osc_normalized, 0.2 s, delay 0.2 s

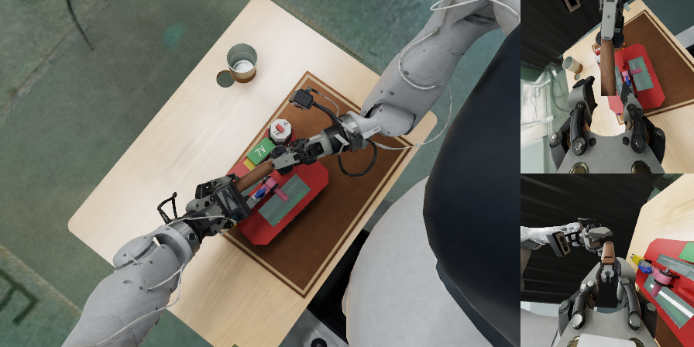R 304 -55 230, 52 86 -4, 25 -20 -95, 20. L 337 34 228, -8 -86 -50, -88 29 -36, 42. Camera 224 105 1109, 10 -14 -98, -80 -60 0

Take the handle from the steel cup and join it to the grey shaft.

[0.000, 0.000, 0.000, 0.000, 0.000, 0.000, 1.00, -0.001, -0.007, -0.007, 0.000, -0.001, 0.009, 1.00]
